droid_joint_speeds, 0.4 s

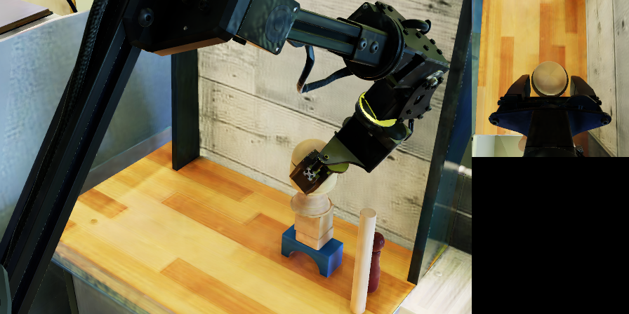R joints -6 35 -9 33 72 68, 400 38 123, -3 50 -87, 100 4 0, 55. Camera -85 -266 508, 63 54 -55, 65 -76 0

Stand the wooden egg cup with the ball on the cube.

[-0.08, -0.15, -0.13, -0.04, 0.28, 0.08, 0.00]
